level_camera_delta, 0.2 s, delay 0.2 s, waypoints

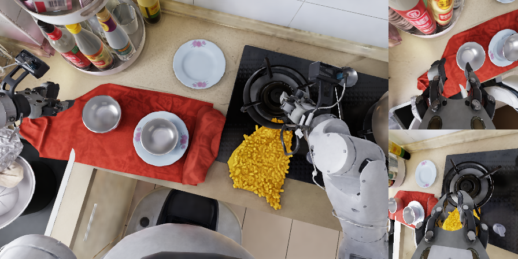R 247 639 192, -16 70 69, 94 32 -11, 24. L -358 662 194, 38 83 41, 84 -12 -54, 43. Camera 807, 0 99 16, 100 0 0

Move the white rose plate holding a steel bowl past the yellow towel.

R480508489499500500499 L506515504492500501499
